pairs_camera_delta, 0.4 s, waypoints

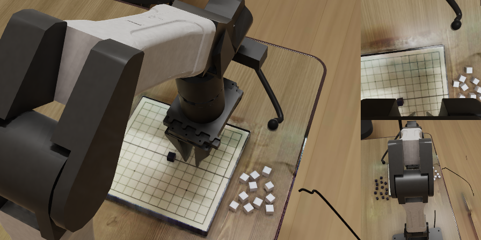R 17 54 761, 10 44 89, 87 40 -30, 16. Camera 697, 0 -60 -80

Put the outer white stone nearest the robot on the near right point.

position x=+81 y=+51 z=-29 rotation rx=+0.7 ry=+17.4 rz=+21.1 grip=+1
